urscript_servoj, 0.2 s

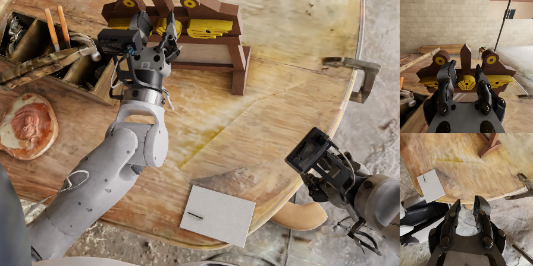R joints -14 -12 -7 -121 -26 -13 19, 362 -151 146, 36 67 -64, 88 -47 0, 30. L joints 74 -76 -60 -100 80 36 0, 555 170 273, 98 9 16, 9 -100 0, 41. Camera 179 -161 851, 26 30 -92, 27 -94 -23
servoj([-0.2429, -0.2030, -0.1264, -2.1148, -0.4584, -0.2208, 0.3272]) # right
rq_move(191) # right
servoj([1.2995, -1.3337, -1.0492, -1.7479, 1.3924, 0.6363, -0.0068]) # left
rq_move(169) # left

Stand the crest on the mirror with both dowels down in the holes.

rq_move(190) # right
servoj([1.3212, -1.3255, -1.0451, -1.7711, 1.3999, 0.6445, -0.0071]) # left
rq_move(166) # left
